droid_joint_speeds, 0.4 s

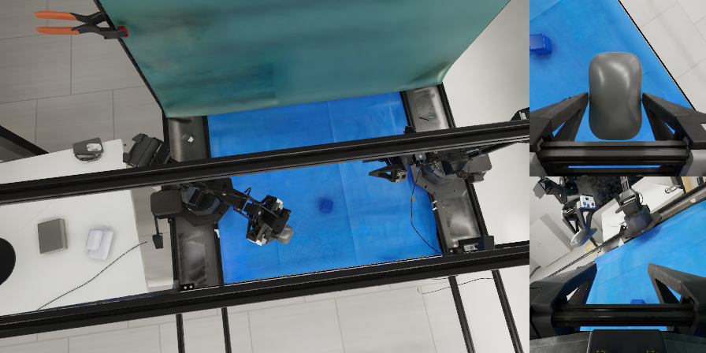R joints 1 -31 73 0 -41 31, -4 -137 244, -2 100 -3, 86 0 -52, 56. L joints -34 -31 40 -1 47 1, -172 211 235, -32 -46 -83, -83 56 0, 56. Camera -309 268 1396, 26 -4 -96, -13 -99 0

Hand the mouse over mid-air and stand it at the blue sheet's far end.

[0.00, 0.72, -0.04, 0.03, -0.69, 1.01, 0.00, 0.69, 0.59, -0.26, -0.01, -0.32, 0.01, 0.10]
